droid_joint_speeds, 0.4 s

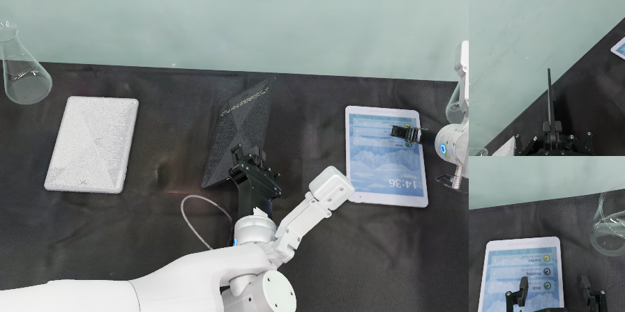R joints 57 28 -54 -43 75 38 -14, 691 -322 40, 65 4 -76, -9 -99 -13, 70. L joints -62 3 105 -65 -64 20 66, 603 -39 99, 98 -2 -19, -14 -71 -69, 7. Camera 107 -13 840, 56 1 -83, 2 -100 0

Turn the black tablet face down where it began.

[-0.01, 0.01, 0.00, -0.03, 0.01, 0.00, -0.01, 0.00, 0.20, -0.31, 0.14, 0.56, 0.38, 0.29, -0.10, 1.00]
